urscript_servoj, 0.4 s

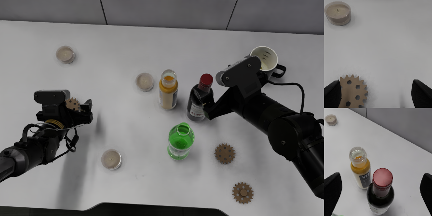R joints 26 85 -66 19 25 -26, 377 -96 280, 65 49 -59, 60 -80 0, 85. L joints -9 97 -31 -6 -22 -4, 376 264 81, 75 -7 -66, 0 -99 10, 77. Camera 96 -1 865, 34 2 -94, 7 -100 0
servoj([0.4613, 1.4814, -1.1452, 0.3294, 0.4336, -0.4579]) # right
rq_move(36) # right
servoj([-0.1570, 1.6997, -0.5350, -0.1063, -0.3921, -0.0700]) # left
rq_move(56) # left

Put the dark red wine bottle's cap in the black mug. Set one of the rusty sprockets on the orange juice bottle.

servoj([0.4545, 1.4883, -1.1523, 0.3286, 0.4508, -0.4584]) # right
rq_move(34) # right
servoj([-0.1117, 1.7882, -0.4812, -0.2276, -0.5618, 0.0862]) # left
